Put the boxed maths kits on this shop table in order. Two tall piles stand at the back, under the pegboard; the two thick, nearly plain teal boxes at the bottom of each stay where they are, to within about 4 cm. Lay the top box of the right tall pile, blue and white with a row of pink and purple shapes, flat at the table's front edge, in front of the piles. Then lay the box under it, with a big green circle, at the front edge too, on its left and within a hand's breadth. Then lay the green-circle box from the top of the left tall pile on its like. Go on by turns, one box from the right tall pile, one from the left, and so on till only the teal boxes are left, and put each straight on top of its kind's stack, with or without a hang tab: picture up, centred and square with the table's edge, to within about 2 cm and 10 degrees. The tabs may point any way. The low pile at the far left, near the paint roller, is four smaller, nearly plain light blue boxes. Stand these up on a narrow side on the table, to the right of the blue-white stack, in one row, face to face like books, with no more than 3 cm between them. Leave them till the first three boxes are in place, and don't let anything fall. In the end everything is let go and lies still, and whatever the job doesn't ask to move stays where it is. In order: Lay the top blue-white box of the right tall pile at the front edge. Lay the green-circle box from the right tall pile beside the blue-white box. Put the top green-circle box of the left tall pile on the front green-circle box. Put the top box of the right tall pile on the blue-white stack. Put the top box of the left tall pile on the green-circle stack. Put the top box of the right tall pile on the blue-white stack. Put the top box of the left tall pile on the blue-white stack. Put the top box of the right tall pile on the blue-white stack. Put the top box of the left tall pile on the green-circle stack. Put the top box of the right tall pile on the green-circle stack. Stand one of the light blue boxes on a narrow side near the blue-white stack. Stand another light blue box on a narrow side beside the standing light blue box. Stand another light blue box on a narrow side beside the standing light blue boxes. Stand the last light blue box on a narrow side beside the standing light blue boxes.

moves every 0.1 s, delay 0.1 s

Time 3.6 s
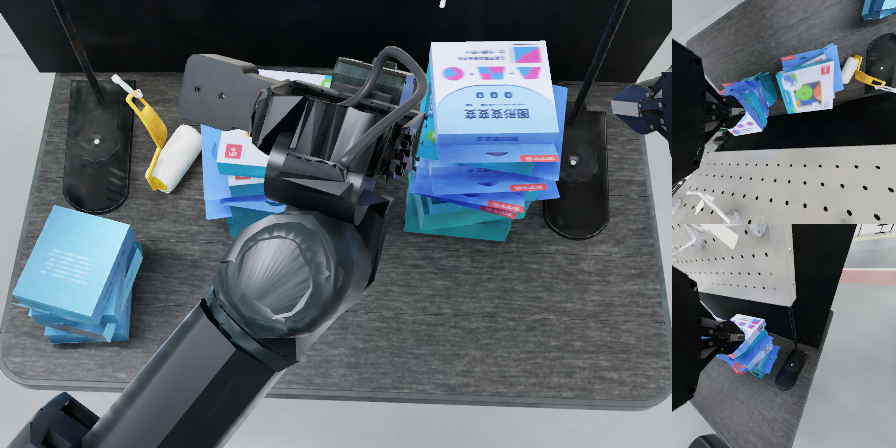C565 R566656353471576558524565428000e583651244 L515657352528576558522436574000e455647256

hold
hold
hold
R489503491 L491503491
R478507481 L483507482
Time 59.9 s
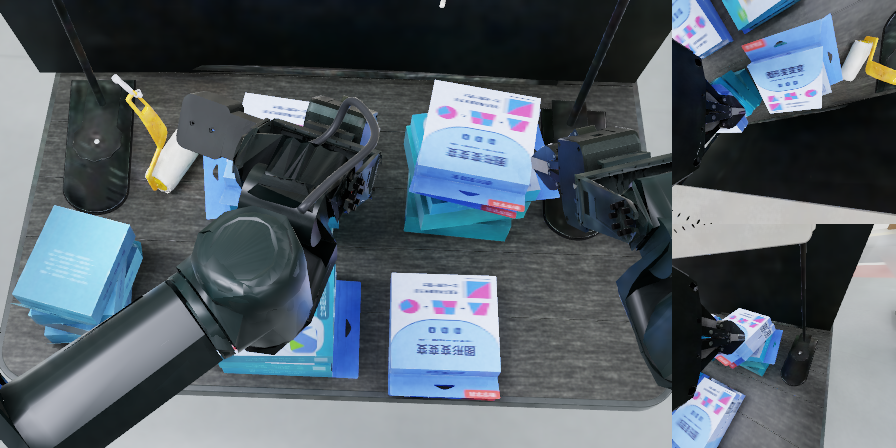C565 R554682354479576561516564425000e606638245 L510683363530572562524431569000e440639264

R510500507500501501500 L513499507
R508499506 L511499505
R506499505 L510499504
R506498505 L510499504
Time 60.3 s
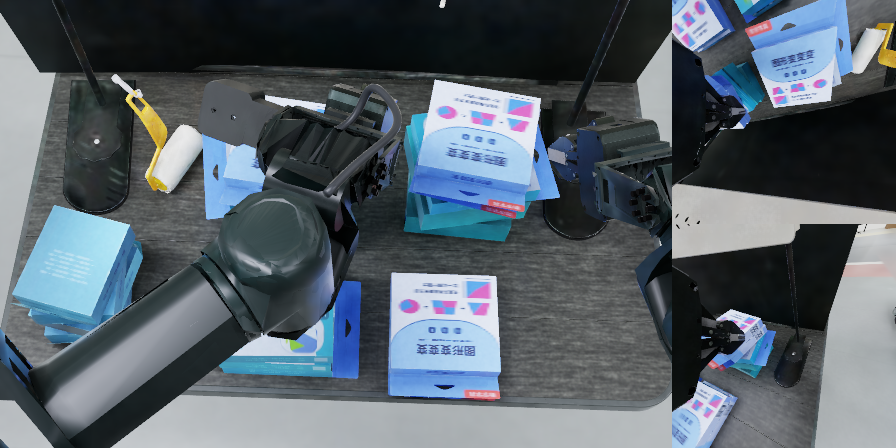C565 R558683356479577561515564425000e606637245 L514683366530572562524431569000e445638266

R506498505 L509499504501500499500e504492507
R506499505 L509499504e503491508
R504499504 L506499503
R502498502 L504499502
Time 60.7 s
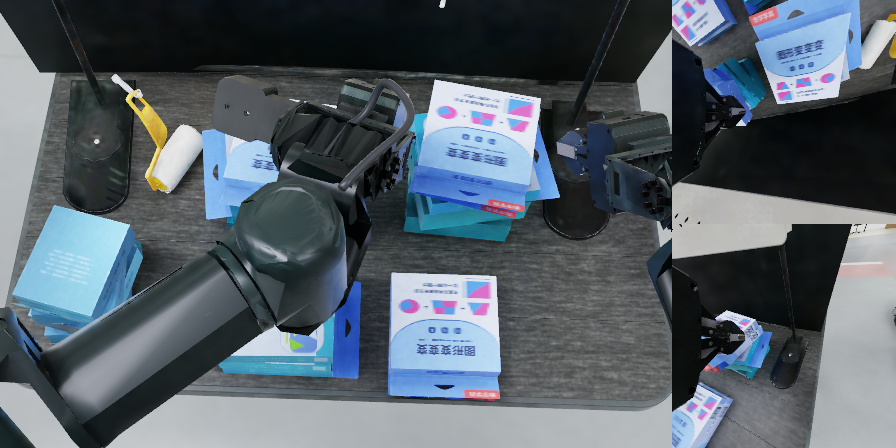C565 R561683358479577561515564425000e607636246 L517683367530572563523431568000e447636268

R500498501 L504499500
L503499499
L503499499
L503499499
L503500499
L503500499
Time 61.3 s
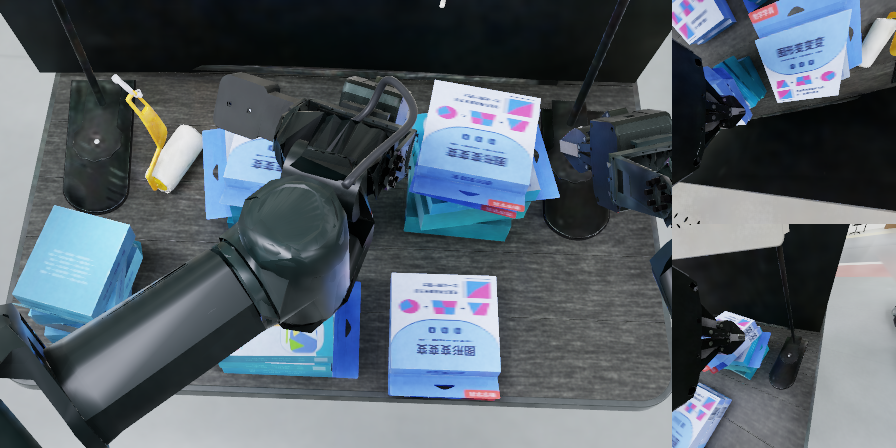C565 R561683358479576561515564425000e607636246 L517683368530572563523431568000e447635269

hold
hold
hold
R496505507 L502505505
R494511513 L503510511
